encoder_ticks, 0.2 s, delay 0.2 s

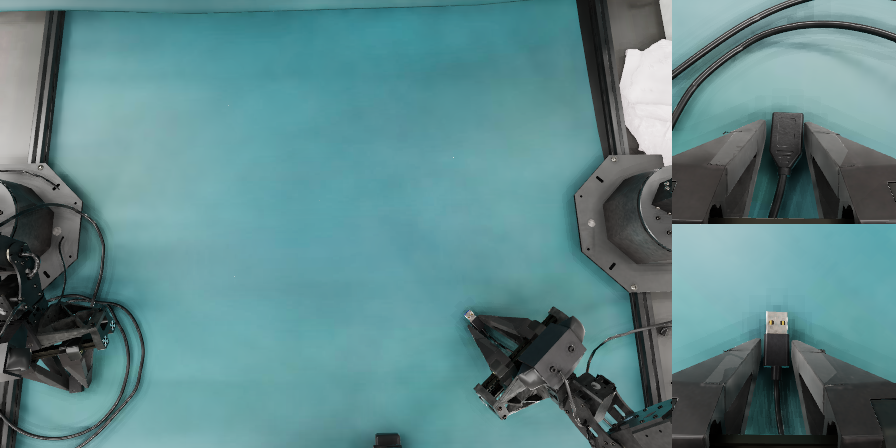R joints 60 19 41 127 -64 -32, -148 -213 18, 57 51 -65, 67 -75 0, 13. L joints -33 -3 82 55 -43 -12, -210 357 15, -76 -13 -64, -17 99 1, 16. Camera -128 -6 676, 20 0 -98, -2 -100 0
2735,2260,2515,3498,1316,1680,13,1668,2014,2984,2679,1556,1909,16

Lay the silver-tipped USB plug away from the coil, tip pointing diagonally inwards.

2736,2272,2510,3493,1318,1680,0,1677,2018,2981,2681,1553,1910,0
